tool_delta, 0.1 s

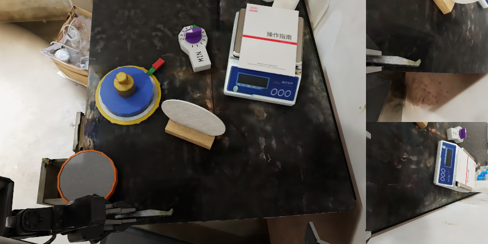R 291 587 25, 0 59 81, 100 0 0, 107. L -121 662 35, 69 72 9, 14 -1 -99, 16. Camera 719, 0 93 36, 100 0 0

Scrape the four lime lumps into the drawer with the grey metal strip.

L494496518499501502484
